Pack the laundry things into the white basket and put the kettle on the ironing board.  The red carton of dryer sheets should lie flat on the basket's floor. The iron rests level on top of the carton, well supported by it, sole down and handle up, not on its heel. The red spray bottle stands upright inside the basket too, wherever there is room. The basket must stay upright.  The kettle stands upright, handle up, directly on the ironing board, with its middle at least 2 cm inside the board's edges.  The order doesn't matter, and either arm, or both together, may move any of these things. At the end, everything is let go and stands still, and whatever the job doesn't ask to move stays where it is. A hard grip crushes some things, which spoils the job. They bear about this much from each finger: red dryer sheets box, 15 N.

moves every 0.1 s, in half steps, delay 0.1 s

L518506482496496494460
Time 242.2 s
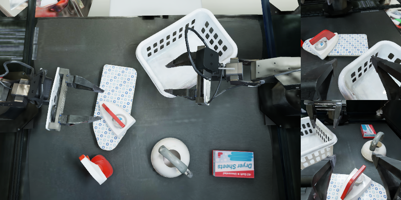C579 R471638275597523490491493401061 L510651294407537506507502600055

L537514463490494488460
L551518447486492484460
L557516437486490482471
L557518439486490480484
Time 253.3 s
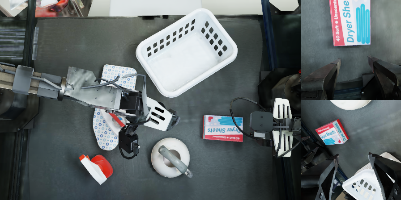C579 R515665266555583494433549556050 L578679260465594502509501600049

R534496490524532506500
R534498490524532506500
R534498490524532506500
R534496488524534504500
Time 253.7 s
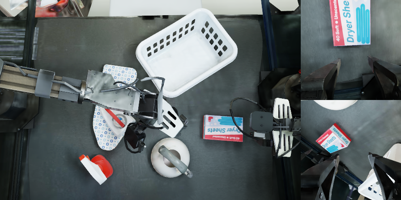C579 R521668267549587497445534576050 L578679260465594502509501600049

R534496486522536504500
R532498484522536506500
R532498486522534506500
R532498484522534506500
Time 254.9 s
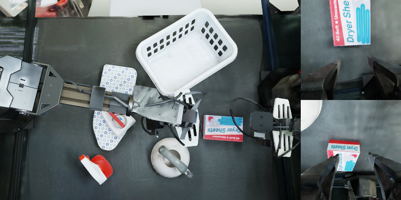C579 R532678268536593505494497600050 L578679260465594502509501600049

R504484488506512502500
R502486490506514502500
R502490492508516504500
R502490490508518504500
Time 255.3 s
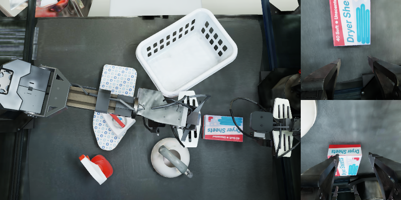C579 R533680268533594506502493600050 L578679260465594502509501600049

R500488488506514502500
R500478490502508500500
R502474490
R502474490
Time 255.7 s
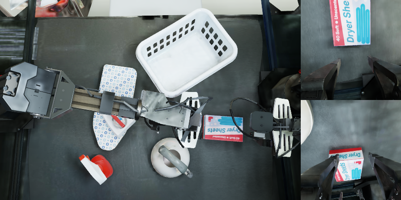C579 R533682269530595507508490599050 L578679260465594502509501600049

R502472490
R500472490
R500472490
R502474490
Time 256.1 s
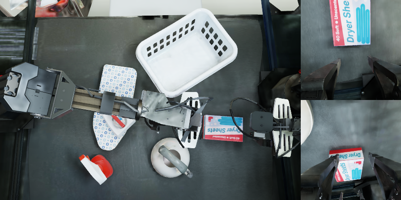C579 R533682268530595507509490599050 L578679260465594502509501600049

R504474494
R502476496
R502482500
R500490502
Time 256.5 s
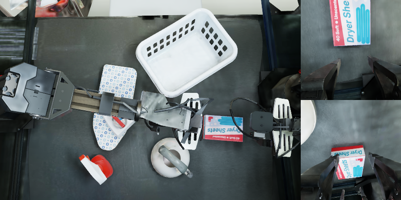C579 R533679267531595506509490599050 L578679260465594502509501600049

hold
hold
hold
hold
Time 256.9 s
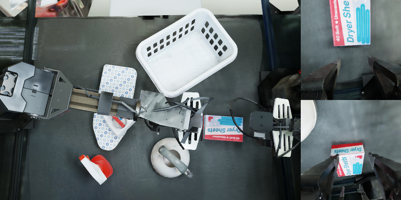C579 R533679267532595506509490599050 L578679260465594502509501600049

R498504500
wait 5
R500504502
hold
R506518496 L498518498
R510532494 L498532500
R512542488 L498538500
R512546486500498500500 L500534502
R512540486 L500528504
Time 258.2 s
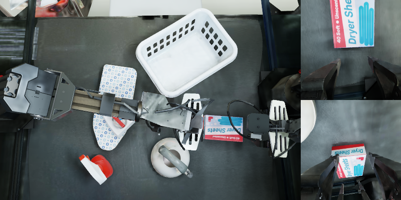C579 R534682266532594506509491599050 L577684260465594502508501600049

R510536492 L500522504
R506530496 L500514504
R506528498 L498514504
R510530498 L494516506
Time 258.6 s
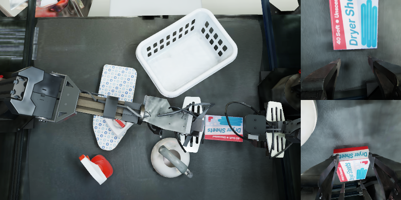C579 R536685265533594506509491599050 L577687259465594501507501600049

R510532498 L492516506
R510530498 L492516508
R508526498 L496512508
R504520502 L500508508
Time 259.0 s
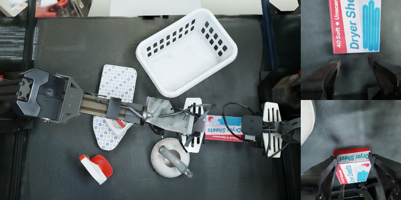C579 R537687265533594506509491599050 L576689259465594501507501600049

R502518502 L500504506
R502518502 L502504506
R502518502 L500502506
R502516500 L500502506
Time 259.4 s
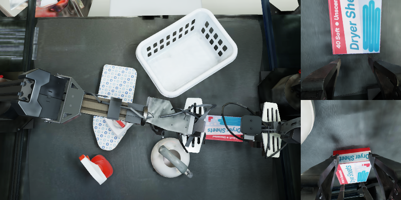C579 R537688265532594506508491599050 L576689260465594502508501600049

R500514500
R500508502
hold
hold
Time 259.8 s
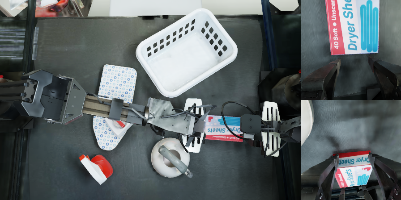C579 R537689265532595507508490599050 L576689260465594502508501600049

hold
R506500500 L494498500
R512500498 L490500502
R512502498 L486500502500498500500
R514500500 L484498498
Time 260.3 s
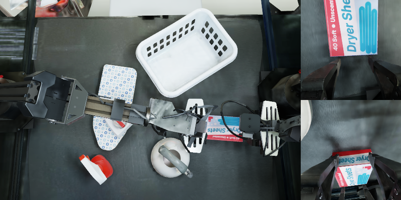C579 R539689265532594507508490599050 L575690261465594502508501600049

R514500500 L482496496
R512498502 L484496494
R506498502 L486494492
R504498502 L486492490
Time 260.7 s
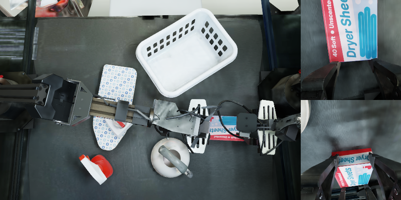C579 R540689265531595507507490599050 L574690262467594503508500600049

L488492490
R504498502 L488492492
R504498500 L488492492
R504498500 L488492492
R504498502 L490492494
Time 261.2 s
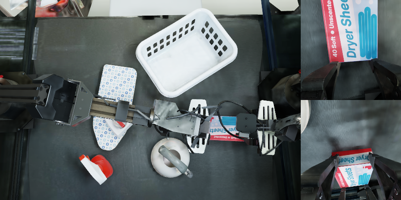C579 R540689265531595507508491599050 L574690261467594503508500600049

L488492494
R502498502 L490492494
R504498502 L490492494
R504500502 L488492494
R504498502 L488492494
L488492494
L488492494
R504498502 L488492494
L488492494
R504498502 L488492494
R504472502500498496500 L488466496
R504444500500498494500 L486442496
R504416502500496490500 L486418498496496504500
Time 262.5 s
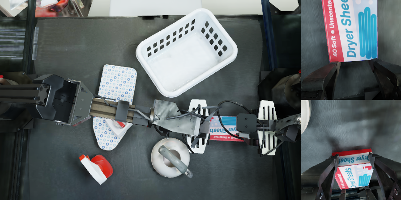C579 R539688265530595507507490599050 L574685261467594503507500600049

R508388500498494484500 L490408498498494502500
R510364500498492480500 L492398502498492502500
R508356500498490480500 L492390502498490502500
R506352504498488480500 L490386508498488504500
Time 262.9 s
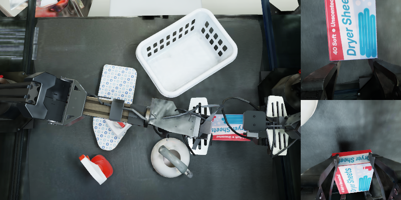C579 R540675264535593508503491600050 L574671262468595501503500600049

R506350506498486480500 L488384512498486504500
R500360518498484482500 L484392522498484502500
R494368530498482484500 L480402534498484502500
R487386544498482486500 L471420546498486502500
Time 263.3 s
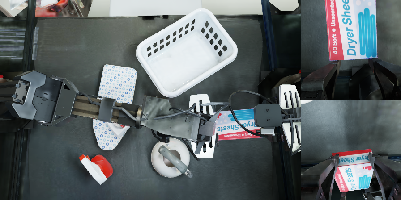C579 R538657264539591510492492599050 L572652266470595497491501600049

R481402556498482490500 L467436554498488504500
R479428564498484494500 L465456558498488504500
R475448570498484498500 L461468559498488504500
R473466572498482500500 L459482559498488504500
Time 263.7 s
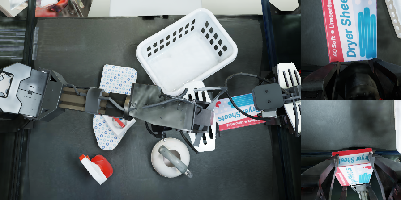C579 R535648270539591512485493599050 L569646275471595495483500599049

R471476574498482500500 L457490559498488504500
R469486576498482502500 L455498561498488502500
R467492576498482502500 L453500561496486504500
R475492558498486500500 L463498539496492504500
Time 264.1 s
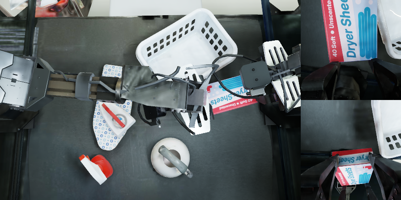C579 R530647279535592514476494597050 L563647288472596493475499597049

R475490560498486500500 L461498537496492504500
R471496562496486502500 L455500545496486504500
R471494566496484502500 L457500545496488504500
R471494572496484502500 L455500549496490504500
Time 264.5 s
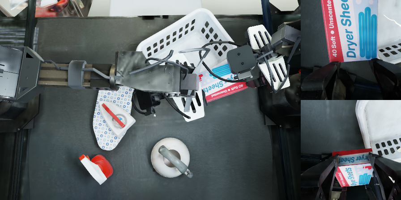C579 R525649287532594515470495595050 L558648298474596492470500595049

R467496570496484502500 L451500551496486506500
R467498570496484502500 L451502551496486506500
R467502574498482502500 L449506551496486506500
R465510574496482504500 L447510551496484504500
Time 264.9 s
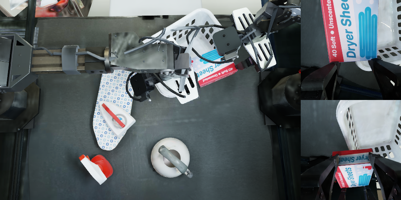C579 R520651297527595515462496592050 L552651310476597489461501592049

R467510572496482502500 L449512549496486506500
R469520568496482502500 L451522543498486506500
R469530566496482502500 L451532539498486506500
R473532558496484502500 L454532531498488506500
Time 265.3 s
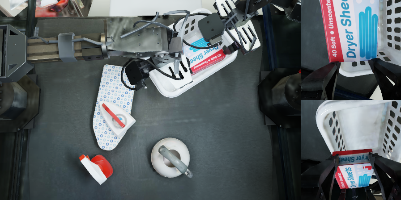C579 R515657305522596514455497589050 L546658321479597488454501589049

R477544550496486502500 L460544521496488506500
R481556544498486502500 L464554513496488508500
R485552538498488502500 L466550506496490508500
R490562528498490502500 L474556494496492506500
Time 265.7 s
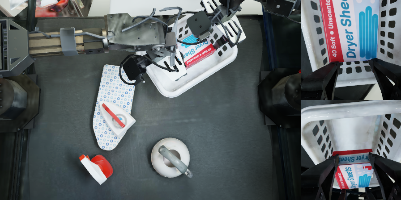C579 R513663310520597514450498587050 L543666327479597487449501586049

R494580520496490504500 L478568484496492506500
R496564516496492504500 L482550480496494506500
R496560516498494504500 L482544478496496506500
R496564516498494504500 L482548476496498506500
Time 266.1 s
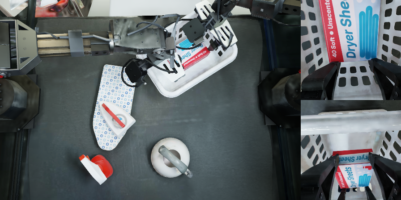C579 R513675310517598512447499585050 L542678329480597486447501585049

R496566514498496504500 L484550474496498506500
R496560516 L484546476496500506500
R490542506 L492524482496500506500
R488524496 L498506490496498506500
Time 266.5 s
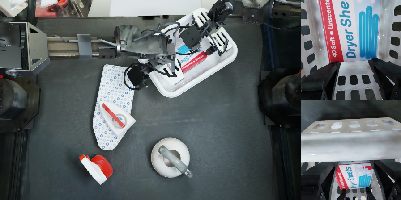C579 R513683310517598512447499585050 L542686329479597486446500584049

R484514494 L502500492496498504500
R480508492 L506504490
R482486496 L504502490
R488460496 L502500488
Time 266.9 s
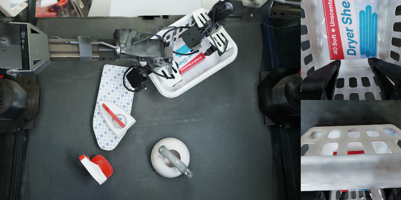C579 R511684310516598512446498584050 L542687329478596485445500584049

R490440496502500498500 L502498488
R494428496 L502498488
R498414498504502494500 L492500482
R498406498504504492500 L482504474
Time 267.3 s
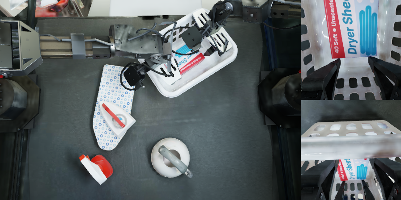C579 R510676310517598513446498584050 L542687329478596485446501584049

R498424496504504494500 L482502478
R498456496 L474498476
R496480496 L470496476
R496486496 L464492476
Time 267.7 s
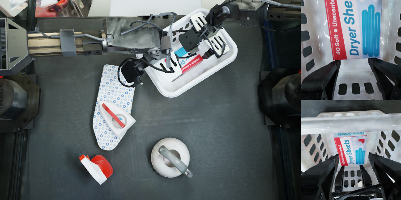C579 R511668310519597514447498585050 L540688326479596484446502584049

R498488496 L462492475
R498488496 L470490482
R498488498 L480490490
R498490498 L490482496
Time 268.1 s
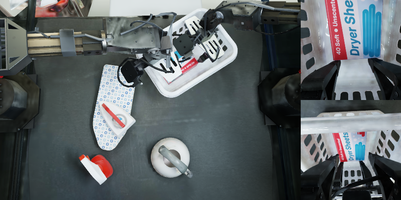C579 R511667310519597514447498585050 L537688324479596484446502584049

R498492498 L498478500
L506458504
L510436508502502506500
L514424514502504506500
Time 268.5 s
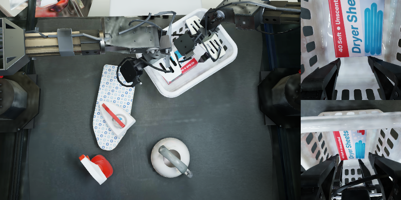C579 R510666309520597515448498585050 L539685324480596483445503584049

L514426512502504504500
L512434510
L506448506
L504456506
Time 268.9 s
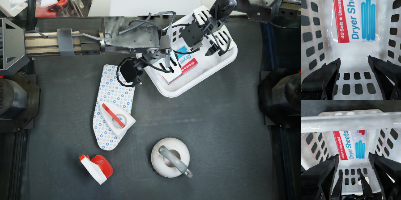C579 R510666309520597515448498585050 L542675326480597484446503584049

L502460504502502506500
L502464504500504506500
L498464504502502506500
L498468504
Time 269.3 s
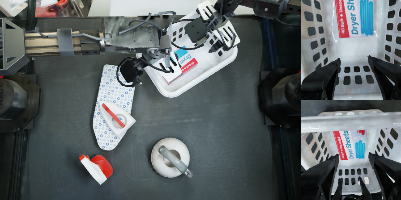C579 R510666309520597515448498585050 L544672326479596484447503585049

L498468502
L500468502
L498472502
L494476502
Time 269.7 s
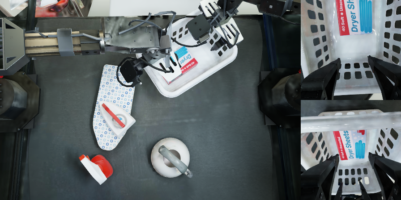C579 R510666309520597515448498585050 L545670327479596484447502585049

L494482500
L492482500
L494484500
L494482502
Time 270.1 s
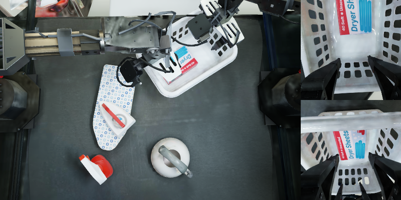C579 R510666309520597515448498585050 L544668327478596485447502585049

L494488500
L496492498
hold
hold
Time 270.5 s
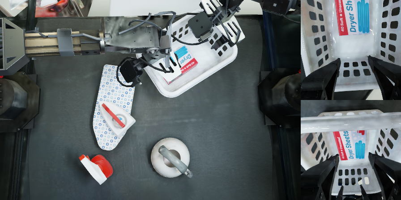C579 R510666309520597515448498585050 L544667327477596485447501585049

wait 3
R492482504
R482464506500496500500
R460456517500492498500
R440462527500488498500
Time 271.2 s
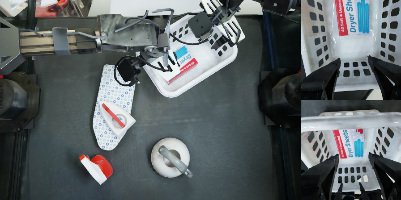C579 R507662309520597515448498585050 L544667327477596485447501585049

R440470531500488498500
R437478537500486498500 L494488494500504500500
R431484537500484500500 L486474490500508500500
R432484535500484500500 L482466486500506500500
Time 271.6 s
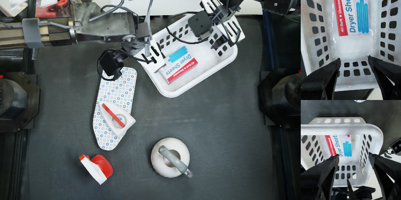C579 R496656313520597516442498582050 L543665327476596485451501587049

R430488535500484500500 L466472470500512500500
R426488535500484500500 L453476457500522500500
R430490535500486500500 L445480453500522500500
R428492535500486500500 L441486451502524500500
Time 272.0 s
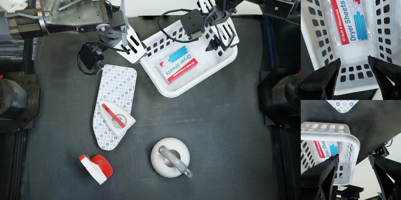C579 R484653318520596518436499577050 L536660321474596488462501593049

R428494535500484500500 L439492449502526500500
R436496531500486500500 L443496453502522500500
R442498529498488502500 L441496451502522500500
R446500527498488502500 L437496451502526500500
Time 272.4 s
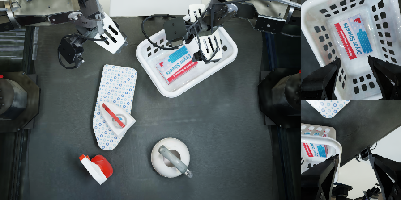C579 R472650322520596520431499572050 L526658313472596493479501598049

R450502523498490502500 L443496455502524500500
R458502521500492502500 L441498453502524500500
R464504519500492504500 L439496453502526502500
R470508516498494504500 L443496455502524502500
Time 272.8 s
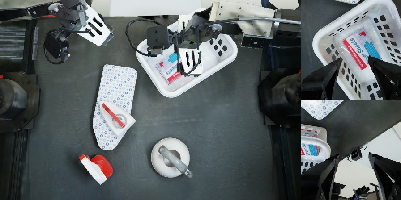C579 R464647325520596521427500569050 L514656304471596498500502600049

R482512512498496504500 L441496451504524500500
R490514510498496504500 L437496451504526500500
R496514506 L443498453502522500500
R498514506 L443494453502524500500
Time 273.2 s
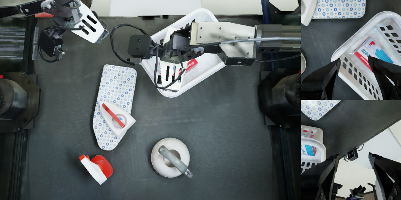C579 R463647326520596521427500568050 L504655296471596504518502598049

R498512506 L441494453502526500500
R498514506 L445494455504524500500
R498512504 L443492449504524502500
R500512502 L439492449504526502500
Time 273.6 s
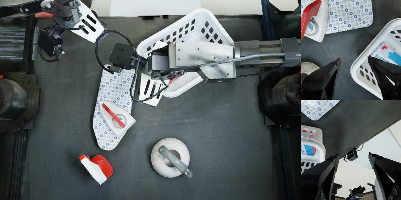C579 R463648327519596521427500568050 L495654289472596508533502594049

R500508502 L445492455504522500500
R500504502 L445494455504522500500
L441492451504526502500
L456496465504518502500
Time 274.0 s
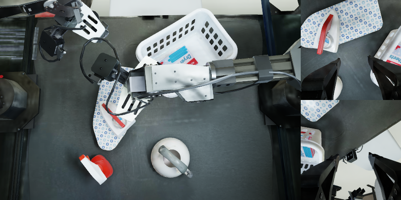C579 R462649327518596521426499568050 L484653280474596514550501586049

L458496465504516502500
L456498467502520502500
L466498474504516502500
L470500474504512502500
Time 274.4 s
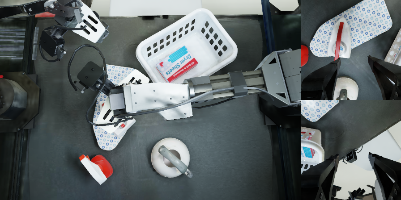C579 R462649327518596521426499568050 L478654276476596516559501581049

L472504478504512502500
L474506480504514502500
L478502482502510502500
L488506488504508502500
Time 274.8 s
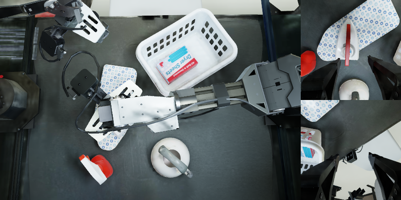C579 R462649327518596521426499568050 L474656272477596519566501575049

L492506494502506502500
L494508498502506502500
L496510498504506502500
L496508498504506504500
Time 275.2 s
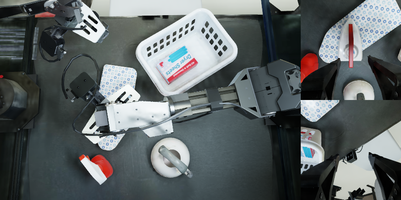C579 R462649327518596521426499568050 L473658272478596519569501572049

L496510496504504504500
L500508498
hold
hold
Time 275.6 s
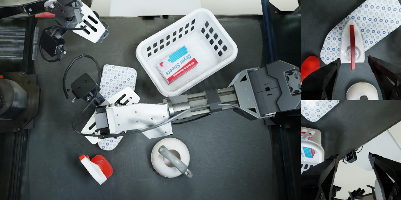C579 R462649327518596521426499568050 L472660271477595520571502571049

hold
hold
L502496498
L502494498
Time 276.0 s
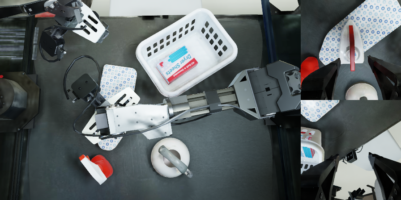C579 R462649327518596521426499568050 L473661271478595521570500571049

L500492500
L500490500
L500490500
L500490498
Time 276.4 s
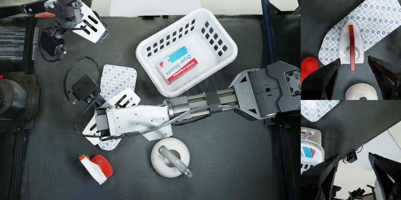C579 R462649327518596521426499568050 L473661271478595522570500571049

L500494498
hold
hold
hold
